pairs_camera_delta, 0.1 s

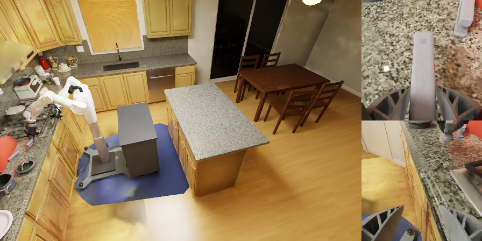R -1509 32 2134, 4 94 -34, -100 3 -3, 48. L -1586 221 1903, -4 99 10, -100 -4 5, 27. Camera 1444, 0 -77 -64

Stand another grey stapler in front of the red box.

R: position x=+0 y=+0 z=+0 rotation rx=+0.0 ry=-0.1 rz=-0.1 grip=+1 | L: position x=-34 y=+8 z=-10 rotation rx=-0.2 ry=+3.6 rz=+3.5 grip=-26
